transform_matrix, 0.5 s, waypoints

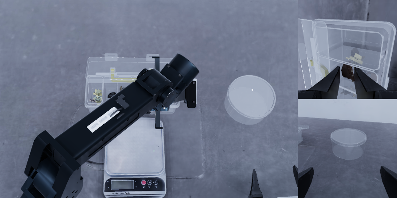R 238 -291 112, 97 8 -22, 9 -99 4, 88. L 463 -26 57, 50 4 -86, -86 -3 -50, 17. Camera 8 14 892, 46 -3 -89, 2 -100 4
right matrix: 0.212 0.093 0.973 0.238 0.055 -0.995 0.083 -0.291 0.976 0.036 -0.216 0.112; gripper: 0.088
left matrix: 0.044 -0.864 0.501 0.463 -0.999 -0.028 0.038 -0.026 -0.019 -0.502 -0.864 0.057; gripper: 0.017

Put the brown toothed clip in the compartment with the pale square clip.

right matrix: 0.212 0.094 0.973 0.238 0.055 -0.995 0.084 -0.291 0.976 0.035 -0.216 0.112
left matrix: 0.043 -0.858 0.512 0.471 -0.999 -0.029 0.036 -0.026 -0.016 -0.513 -0.858 0.049; gripper: 0.012
